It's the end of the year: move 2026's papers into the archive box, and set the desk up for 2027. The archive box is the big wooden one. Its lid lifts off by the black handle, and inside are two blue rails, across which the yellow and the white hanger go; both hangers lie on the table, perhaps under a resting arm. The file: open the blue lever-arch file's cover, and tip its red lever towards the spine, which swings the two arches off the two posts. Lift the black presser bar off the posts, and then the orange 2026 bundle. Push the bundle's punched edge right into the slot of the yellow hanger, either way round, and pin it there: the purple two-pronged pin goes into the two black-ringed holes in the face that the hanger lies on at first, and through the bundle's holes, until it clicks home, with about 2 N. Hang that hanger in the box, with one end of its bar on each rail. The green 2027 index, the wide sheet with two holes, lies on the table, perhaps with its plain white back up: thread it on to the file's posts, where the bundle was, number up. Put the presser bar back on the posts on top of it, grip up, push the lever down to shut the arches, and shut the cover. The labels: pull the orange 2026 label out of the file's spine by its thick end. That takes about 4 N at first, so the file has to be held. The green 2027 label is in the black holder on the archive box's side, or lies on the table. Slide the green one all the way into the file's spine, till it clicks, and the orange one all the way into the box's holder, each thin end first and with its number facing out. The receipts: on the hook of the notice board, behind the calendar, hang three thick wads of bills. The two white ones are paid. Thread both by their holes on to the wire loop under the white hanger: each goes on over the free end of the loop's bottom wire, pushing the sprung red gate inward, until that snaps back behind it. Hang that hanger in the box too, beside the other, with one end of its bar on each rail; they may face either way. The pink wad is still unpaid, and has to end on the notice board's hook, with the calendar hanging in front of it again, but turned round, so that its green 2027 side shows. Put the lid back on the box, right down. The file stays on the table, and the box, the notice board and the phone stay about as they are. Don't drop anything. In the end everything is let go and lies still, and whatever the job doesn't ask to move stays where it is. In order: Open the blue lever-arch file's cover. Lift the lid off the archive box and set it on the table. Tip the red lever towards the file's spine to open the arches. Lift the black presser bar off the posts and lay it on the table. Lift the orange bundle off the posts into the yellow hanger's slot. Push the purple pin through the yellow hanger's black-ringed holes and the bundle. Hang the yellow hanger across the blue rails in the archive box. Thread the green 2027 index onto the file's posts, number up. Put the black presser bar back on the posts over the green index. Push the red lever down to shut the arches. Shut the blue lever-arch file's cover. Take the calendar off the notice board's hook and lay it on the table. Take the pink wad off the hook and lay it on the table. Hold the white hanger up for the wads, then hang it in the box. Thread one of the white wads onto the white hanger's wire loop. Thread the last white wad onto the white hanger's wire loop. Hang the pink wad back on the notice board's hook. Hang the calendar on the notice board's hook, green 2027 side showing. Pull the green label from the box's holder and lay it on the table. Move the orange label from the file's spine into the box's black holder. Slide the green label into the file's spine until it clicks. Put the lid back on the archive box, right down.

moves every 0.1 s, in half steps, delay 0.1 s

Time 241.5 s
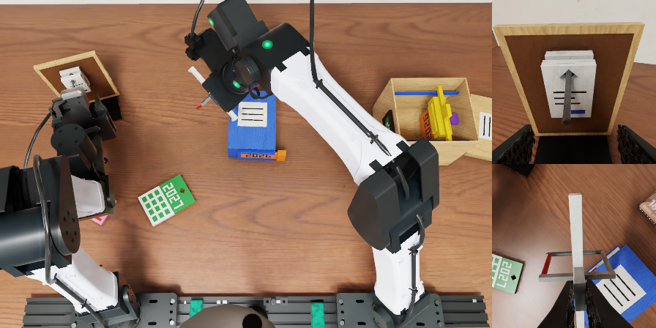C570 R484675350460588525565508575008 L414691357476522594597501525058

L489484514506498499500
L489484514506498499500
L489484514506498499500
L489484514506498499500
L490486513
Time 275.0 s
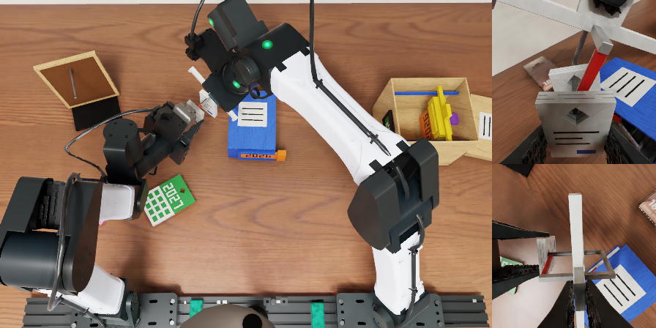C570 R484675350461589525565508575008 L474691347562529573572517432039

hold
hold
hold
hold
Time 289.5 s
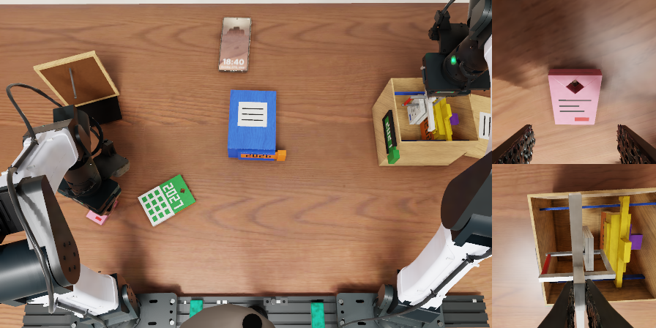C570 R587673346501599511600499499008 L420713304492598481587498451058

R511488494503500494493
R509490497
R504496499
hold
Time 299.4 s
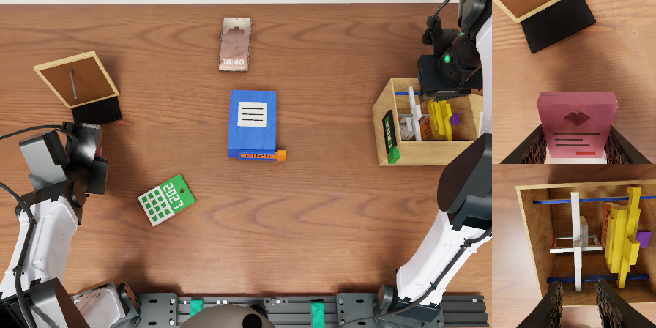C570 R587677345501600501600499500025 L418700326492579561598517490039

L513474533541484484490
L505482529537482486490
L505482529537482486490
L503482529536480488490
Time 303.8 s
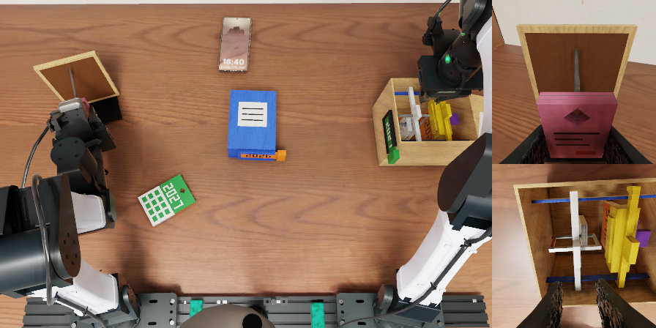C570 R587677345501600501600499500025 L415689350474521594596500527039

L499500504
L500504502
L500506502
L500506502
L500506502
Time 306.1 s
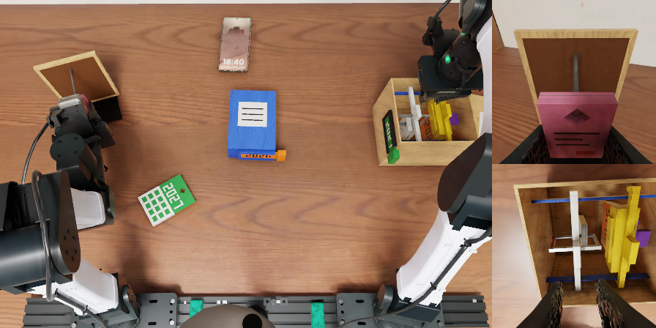C570 R587677345501600501600499500025 L414689352474521594596500527039

L500506510498502498490
L497506518
L494504525
L493504519
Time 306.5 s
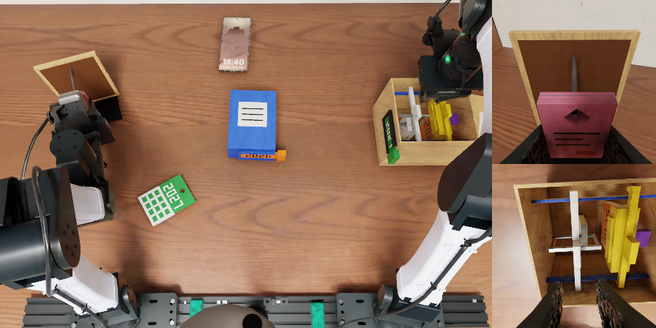C570 R587677345501600501600499500025 L414689355474521594596500526039

L495502517
L495504517
L495506519500500500490
L496504512
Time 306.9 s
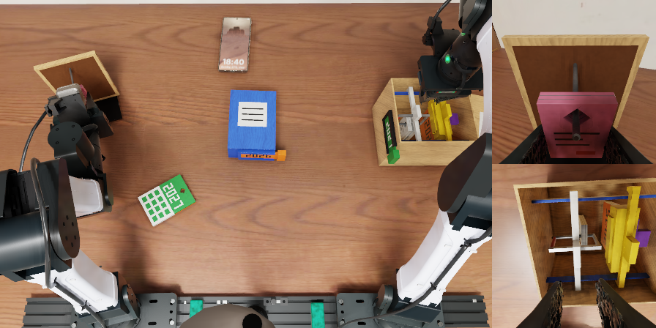C570 R587677345501600501600499500025 L413689358474521594597500526039

L496504510
L494502513
L493502517
L493504515
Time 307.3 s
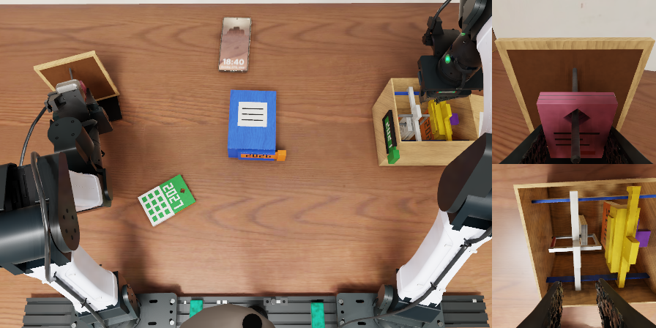C570 R587677345501600501600499500025 L412689360474521594597500526039

L496504510
L497506504
L498506500
L498506500
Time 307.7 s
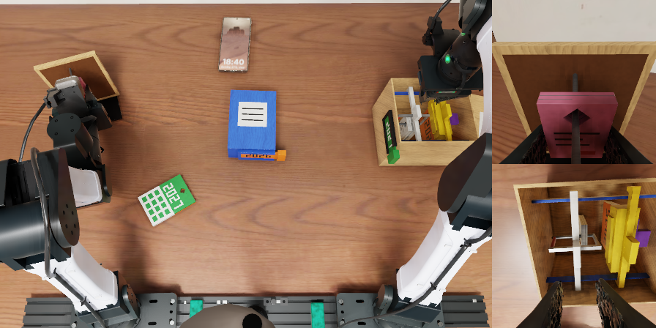C570 R587677345501600501600499500025 L411689362474520594596500526039

L498504500
L498504500
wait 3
L500502500500498500520
L500502500500498500520
L500500500500498500517
hold
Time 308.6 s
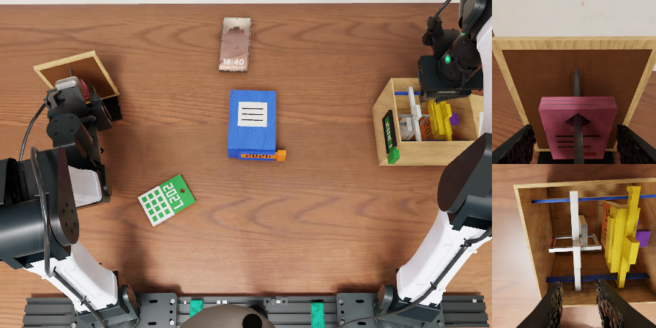C570 R587677345501600501600499500025 L411690362474521594596500526057

hold
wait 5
L511494482
L520490463502502500500
L525490433500500498500
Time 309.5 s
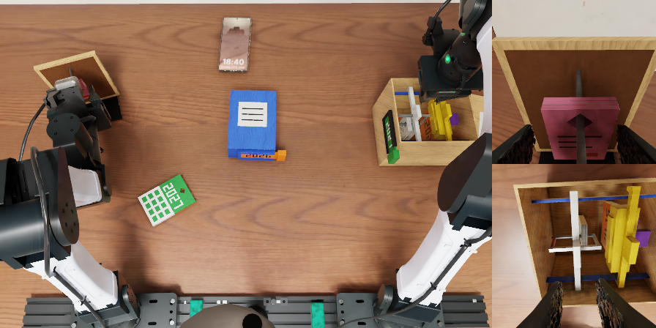C570 R587677345501600501600499500025 L411690361474521594596500527058

L528490413498498498500
L521492433
L528504452487508504536
L539520462474520510536
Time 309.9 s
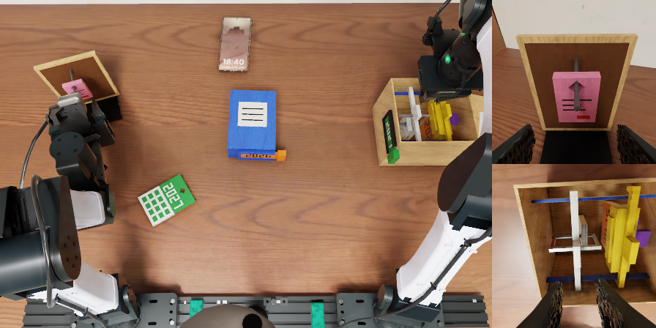C570 R587677345501600501600499500025 L414688351473522594596501527067

L552506470471530515517
L558486481472538520500
L562486482472540522500
L559480485476540520500
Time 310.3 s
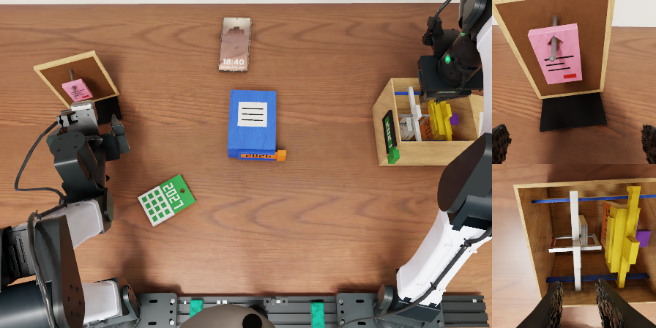C570 R587677345501600501600499500025 L420693345481542589598510516092

L557484485476538520500
L554490481475538518500
L552490482476536520500
L548490482476534520500
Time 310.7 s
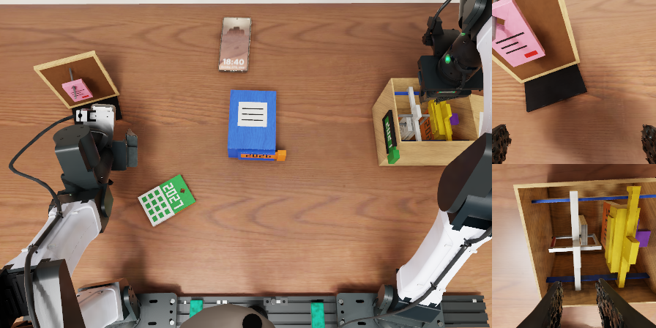C570 R587677345501600501600499500025 L427695340491559580598520497092

L546490481474532520500
L540492480474530520500
L539496482474530520500
L537504482472530520500
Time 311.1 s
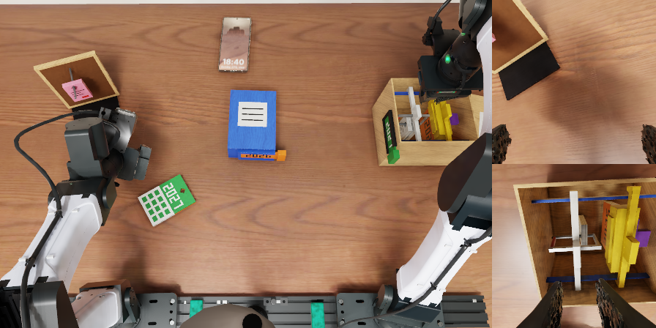C570 R587677345501600501600499500025 L435698334498575566594524476092

L540506480470530519500
L540510478466530519500
L540510478466530519500
L538508480468530519500
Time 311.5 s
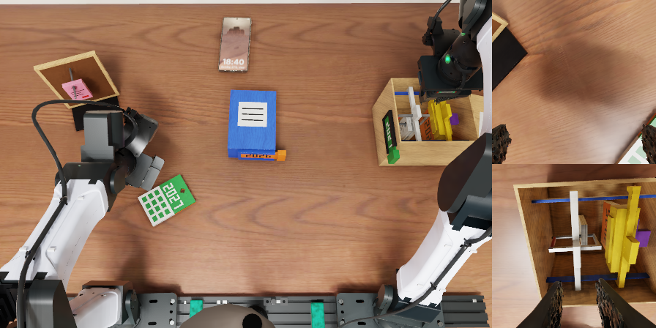C570 R587677345501600501600499500025 L442700329500587549586525456092

L538508480471530517500
L536510478469530517500
L538510476469528517500
L538510476469528517500
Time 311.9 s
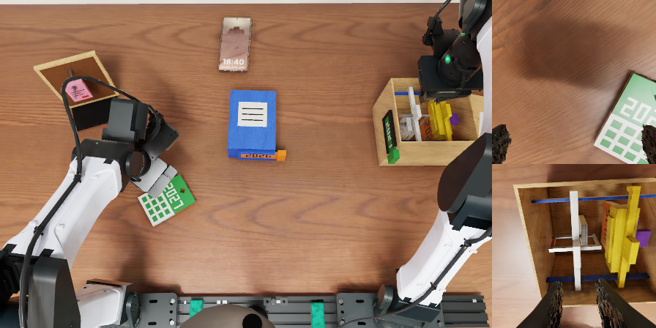C570 R587677345501600501600499500025 L448702323498596529576521438092

L538512476469528515500
L538512476467528515500
L541514474467528515500
L543514475467528513500
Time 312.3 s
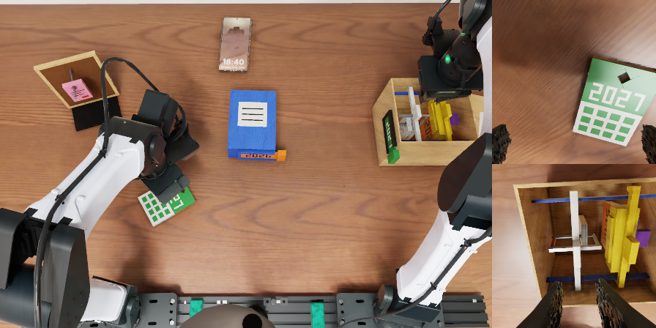C570 R587677345501600501600499500025 L454705318492599509564512424092

L541514472465528513500
L539514472465526513500
L527510484478518509500
L515510492491510503500
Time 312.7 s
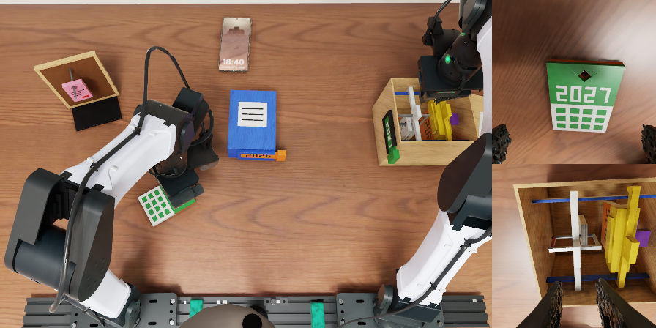C570 R587677345501600501600499500025 L461707313485598491552500415092

L505508497
L493514491496500501500
L486518484493498503500
L483520481491498503500
L485526481491498503500
L485532481493498503500
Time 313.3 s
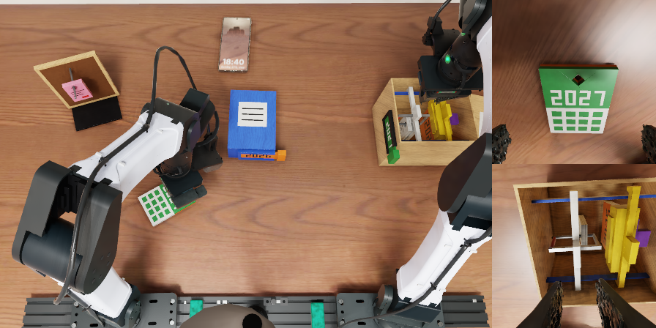C570 R587677345501600501600499500025 L461708312484598490550499414092

L483532481493498503500
L484528485493498503500
L485526491496498501500
L485524493
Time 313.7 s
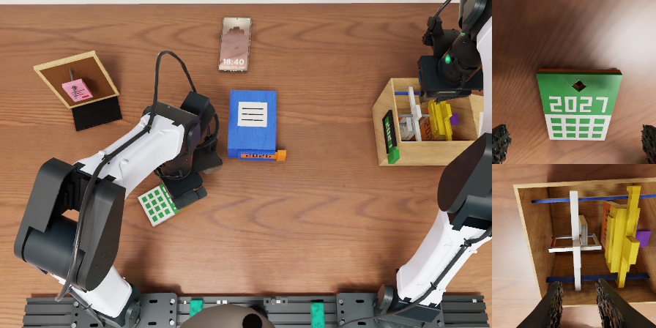C570 R587677345501600501600499500025 L461710313484598490550500414092

L484520487493498503500
L485518483491498503500
L486516484493498503500
L486516484493498503500
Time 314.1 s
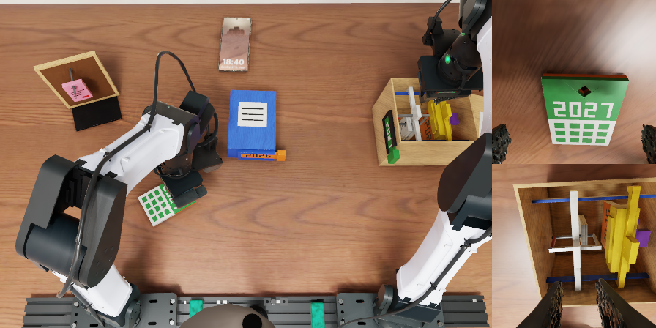C570 R587677345501600501600499500025 L461711314484598491551500414092

L486514484493498503500
L490512486
L493508491
L497504495
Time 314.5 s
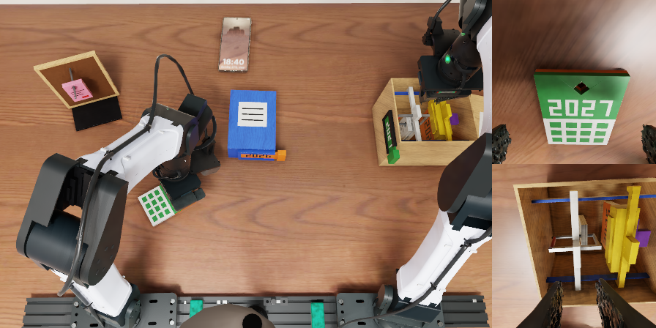C570 R587677345501600501600499500025 L460713312483598488551499414092

hold
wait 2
L501512496500502500500
L503524494500504500500
L501522492
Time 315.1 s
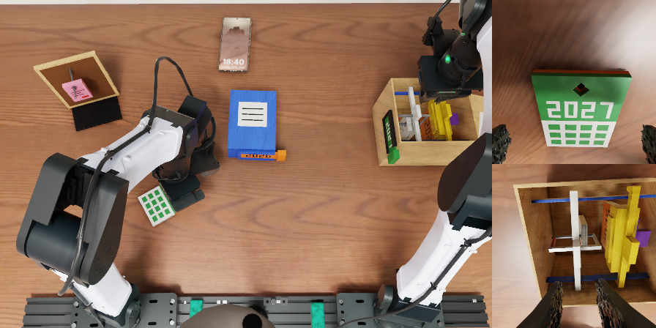C570 R587677345501600501600499500025 L459714312483598489551499414092

L499520494
L499516496
L496518497
L497512495
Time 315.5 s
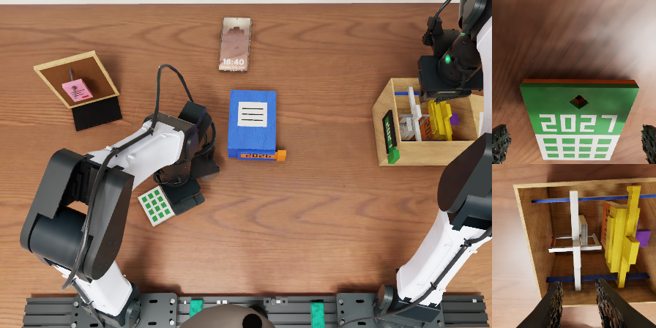C570 R587677345501600501600499500025 L459718311483598488550498414092

L496510497
L496512499
L498510500
L498510498
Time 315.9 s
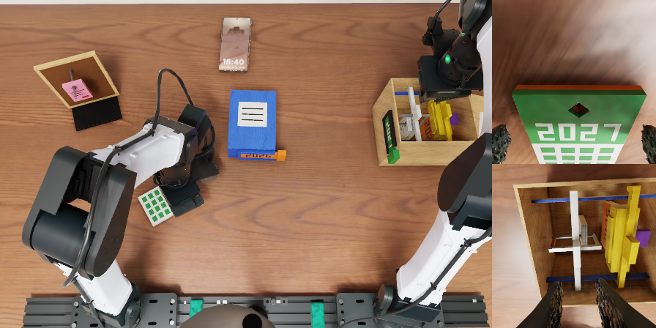C570 R587677345501600501600499500025 L459720311483598488550498413092

L498510498
L498508498
L498504498
hold
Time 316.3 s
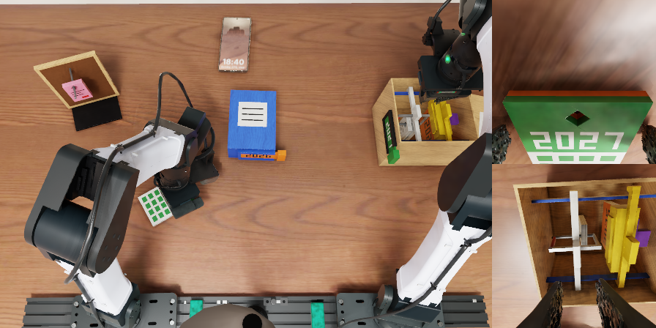C570 R587677345501600501600499500025 L458721310483598488550498413092

hold
hold
L500500500502500500460
L500500500502500500460
L500500500500500500460
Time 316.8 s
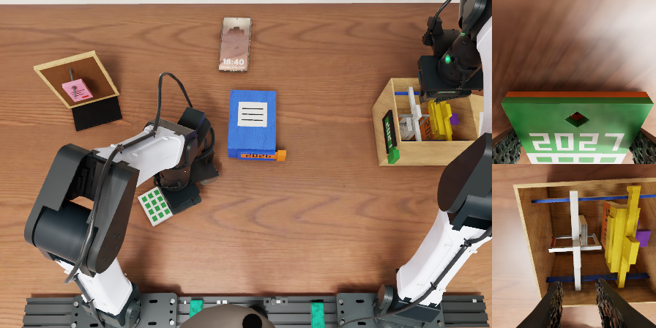C570 R587677345501600501600499500025 L458722310483598488550498413074

L500498500500500500460
L500498500500500500460
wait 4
L506478513506500499490
L512456526511500496490
L512426526513500496490
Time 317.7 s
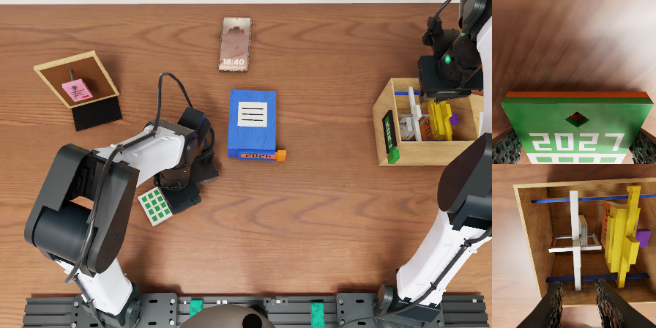C570 R587677345501600501600499500025 L458721310483598488550498413074

L515400531515500494490
L503422533526488488490
L487456530535476484490
L476474524538470480490
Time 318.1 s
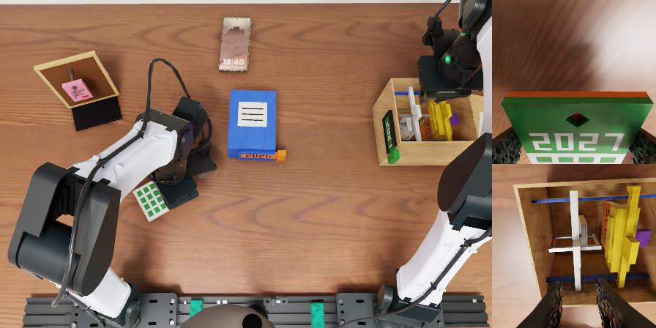C570 R587677345501600501600499500025 L458711312485599494552502414074

L473478516534470477490
L476474522536472478490
L478472525538472478490
L478472523536472478490
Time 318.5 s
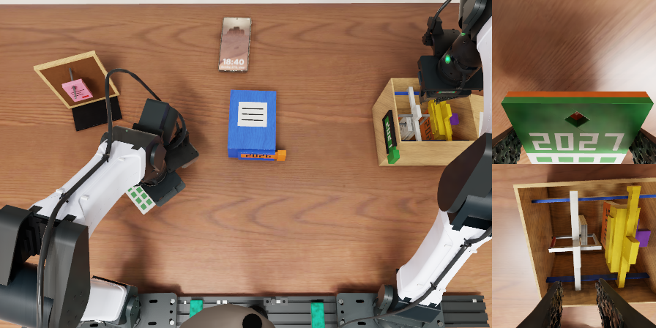C570 R587677345501600501600499500025 L451708317493599514565516425074

L478472523536472478490
L480472525536472476490
L480472525536474476490
L478472523536474476490
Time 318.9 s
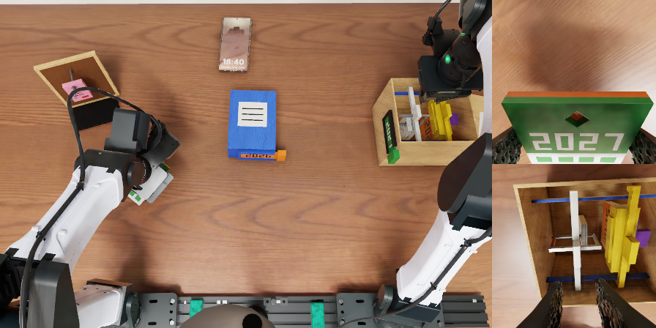C570 R587677345501600501600499500025 L446705322497594535576524440074

L478472523538476476490
L480472525539476474490
L480472525537476474490
L480472523537476474490
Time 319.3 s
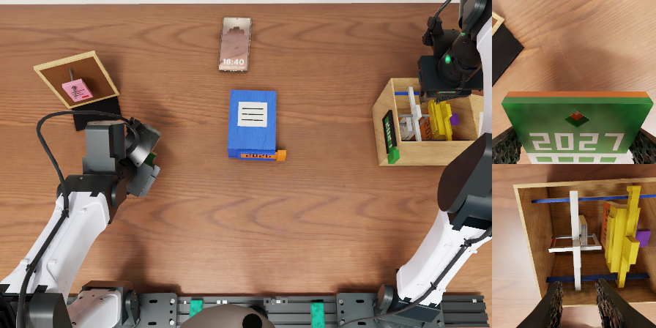C570 R587677345501600501600499500025 L440701327499584555586529458074

L480472523537476474490
L480472523539476474490
L480472525539478474490
L478480523535478473490
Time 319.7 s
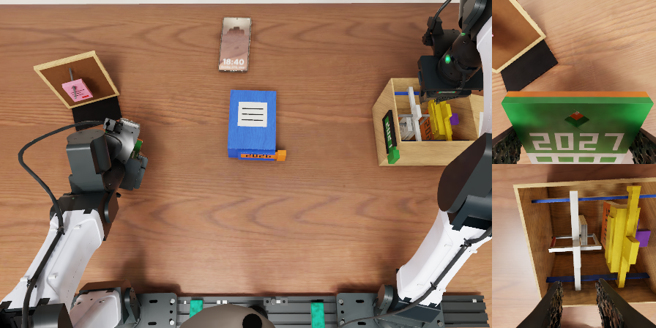C570 R587677345501600501600499500025 L434698332496569572593529477074

L478484521533478473490
L472486520533474475490
L466490519532472477490
L464488520533472475490
